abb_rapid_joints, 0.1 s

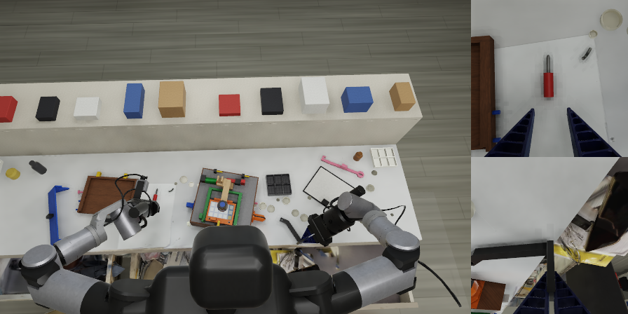R joints -39 -79 68 -82 -125 60 -32, 227 -313 48, -18 46 -87, -92 -38 -1, 7. L joints -34 75 -57 -111 39 45 36, 398 297 61, 49 -8 -87, -16 -99 0, 39. Camera -1 -26 1341, 42 -2 -91, -4 -100 1
T_ROB_R: MoveAbsJ [-39.2,-79.1,68.0,-82.4,-125.1,59.8,-32.2], vmax, fine, tool0;
T_ROB_R: g_MoveTo 7.0;
T_ROB_L: MoveAbsJ [-34.0,75.3,-57.3,-110.9,38.5,44.7,35.5], vmax, fine, tool0;
T_ROB_L: g_MoveTo 39.2;

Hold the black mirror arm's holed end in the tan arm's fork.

T_ROB_R: MoveAbsJ [-39.2,-78.4,68.1,-81.7,-124.9,59.8,-32.4], vmax, fine, tool0;
T_ROB_R: g_MoveTo 0.0;
T_ROB_L: g_MoveTo 39.8;
